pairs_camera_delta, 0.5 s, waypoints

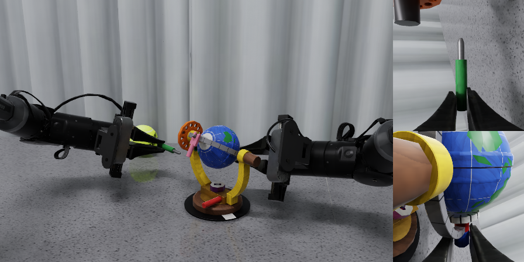R 85 45 835, -79 2 62, 16 -96 23, 13. L -76 27 921, 89 15 43, -22 97 13, 9. Camera 391, 0 -95 -32

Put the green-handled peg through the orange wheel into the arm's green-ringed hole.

R: position x=+0 y=+0 z=+0 grip=-4 | L: position x=+11 y=-17 z=-18 rotation rx=+0.9 ry=+3.5 rz=-2.0 grip=-9
